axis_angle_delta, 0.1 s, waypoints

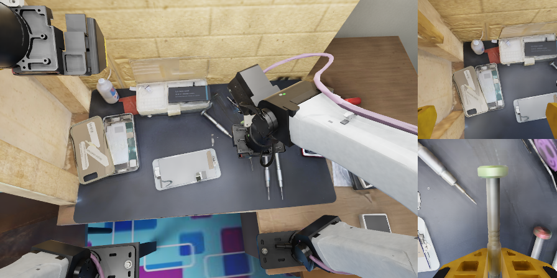R 227 -137 52, 13 0 -99, 2 -100 1, 10. L 279 171 319, 49 0 -87, -2 -100 -1, 94. Camera 52 -4 570, 36 -7 -93, -8 -100 4

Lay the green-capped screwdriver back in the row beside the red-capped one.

right position: -2.1 -0.8 0.0; rotation: 0.20 0.45 0.87 0.7; gripper: 0.0
left position: 0.0 0.0 0.0; gripper: 9.4
